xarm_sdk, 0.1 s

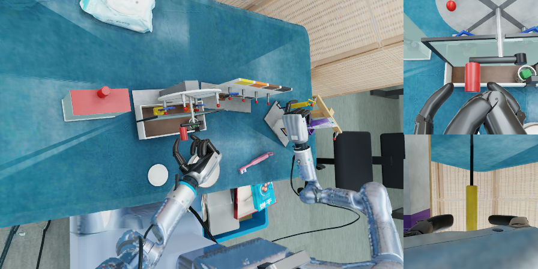R 465 -362 166, 69 -65 -32, 69 73 0, 47, tips -10 92 121, -25 129 143, -25 80 84, -39 82 69, -57 80 61. L 362 118 156, 56 16 -81, 13 -99 -11, 41, tips 29 90 119, 56 122 142, 46 80 85, 53 84 62, 67 80 48. Camera 347 493 797, 4 -56 -83, -4 -83 55
right.set_servo_cartesian([465.4, -362.4, 166.0, -179.8, 71.6, 136.9])
right.set_gripper_position(380)
right.move_thumb(-9.9, 92.5, 121.1)
right.move_index(-25.2, 129.3, 143.4)
right.move_middle(-24.7, 80.4, 83.7)
right.move_ring(-39.1, 81.8, 69.0)
right.move_little(-56.6, 79.6, 61.5)
left.set_servo_cartesian([362.0, 118.4, 155.9, -172.4, -34.8, 3.3])
left.set_gripper_position(340)
left.move_thumb(28.8, 90.3, 119.4)
left.move_index(56.4, 122.5, 141.7)
left.move_middle(46.2, 79.9, 84.7)
left.move_ring(53.2, 84.3, 62.1)
left.move_little(66.8, 80.4, 48.4)

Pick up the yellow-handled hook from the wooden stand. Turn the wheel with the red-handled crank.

right.set_servo_cartesian([473.5, -367.3, 163.3, -179.9, 71.7, 137.0])
right.set_gripper_position(369)
right.move_thumb(-9.7, 93.0, 120.4)
left.set_servo_cartesian([367.7, 117.5, 151.5, -172.4, -35.0, 3.0])
left.set_gripper_position(387)
left.move_thumb(28.5, 90.7, 118.8)
left.move_index(56.3, 121.7, 141.5)
